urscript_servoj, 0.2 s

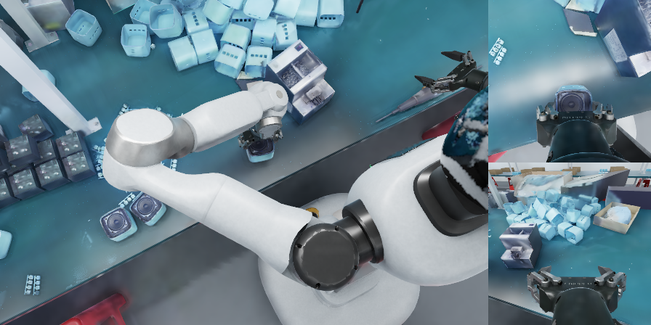R joints -121 73 71 134 21 -31 -37, 295 -345 200, 78 21 -58, 25 -97 -2, 102. L joints 154 52 -78 -111 -152 21 -50, 336 131 68, 1 -1 -100, -26 -97 1, 73. Camera 17 353 1317, 23 -12 -97, -46 -89 1
servoj([-2.1202, 1.2781, 1.2391, 2.3364, 0.3643, -0.5462, -0.6486]) # right
rq_move(0) # right
servoj([2.6793, 0.9148, -1.3649, -1.9410, -2.6503, 0.3586, -0.8680]) # left
rq_move(71) # left

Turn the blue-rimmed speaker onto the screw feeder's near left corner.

servoj([2.6794, 0.9697, -1.3623, -1.9374, -2.5747, 0.4511, -0.8334]) # left
rq_move(115) # left
